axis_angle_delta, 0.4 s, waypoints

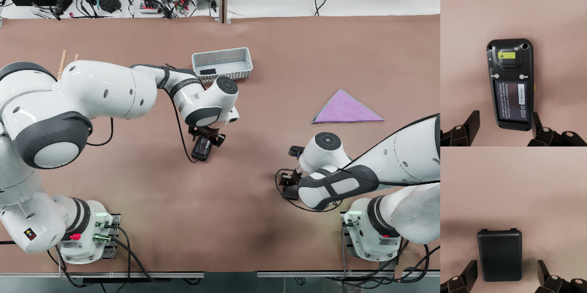R 103 -260 21, -20 2 -98, -16 -99 2, 76. L 286 98 63, -14 26 -96, -40 -90 -18, 66. Camera -98 28 1036, 35 0 -94, -1 -100 0

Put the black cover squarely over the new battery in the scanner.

right position: 0.2 0.9 -1.0; rotation: 0.99 0.10 -0.11 0.8; gripper: 7.6
left position: -0.5 0.1 2.3; rotation: -0.80 0.60 0.08 0.7; gripper: 6.6
